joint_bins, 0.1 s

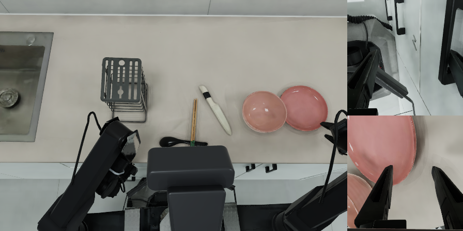R joints -49 102 -37 -1 38 19, 266 -486 55, 56 15 -82, -69 -46 -56, 41. L joints -41 152 -3 -73 25 -125, 162 252 -133, 28 19 -94, 96 -9 26, 74. Camera 28 32 939, 33 -2 -94, -3 -100 1

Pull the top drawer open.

136 121 126 136 122 131 101 126 128 128 130 130 125 164
